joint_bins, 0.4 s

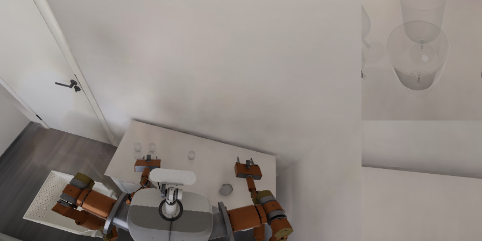R joints 88 -90 -66 -116 24 30 -6, 424 -462 130, 93 -1 -37, -3 -100 -3, 84. L joints 71 110 -46 -113 52 90 -49, 369 189 146, 76 6 -64, 9 -100 1, 77. Camera -159 -29 1416, 56 2 -83, 8 -100 3

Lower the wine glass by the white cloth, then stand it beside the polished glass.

128 128 128 128 128 128 128 255 118 106 130 149 109 119 98 230
